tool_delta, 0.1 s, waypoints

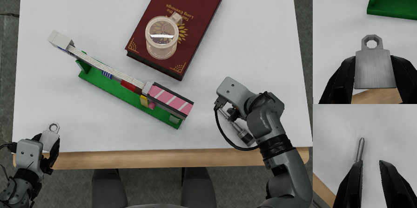R 196 901 157, -26 95 15, 59 3 81, 20. L -259 849 70, 21 58 79, 96 2 -27, 42. Camera 952, 0 98 18, 100 0 0

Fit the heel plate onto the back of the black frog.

R501491497502515485501 L518542489485492503458
